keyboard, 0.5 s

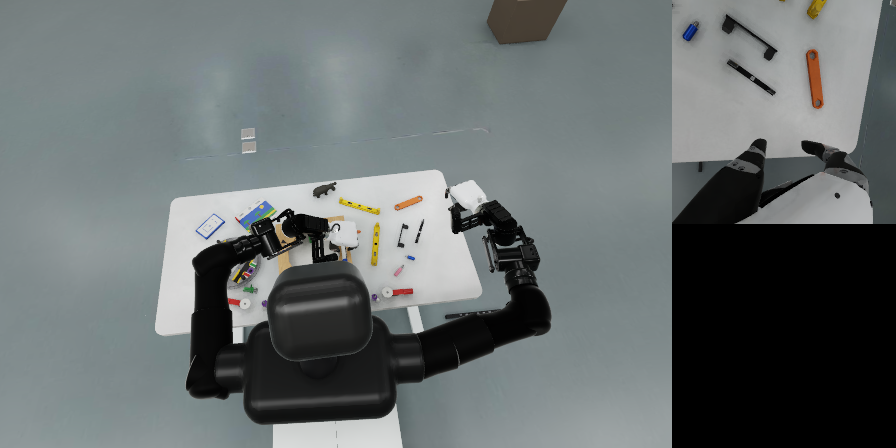R 361 981 628, -25 93 27, -22 -33 92, 31, tips -3 139 200, -2 174 212, -19 118 166, -41 123 160, -62 131 156. L 13 1051 489, 1 100 -4, 99 0 15, 24, tips 13 119 201, 14 164 215, 27 115 170, 49 119 164, 70 124 158. Camera 1151, -1 87 49, 100 1 0

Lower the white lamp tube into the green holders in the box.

R> x2 L> d1 f12 x3
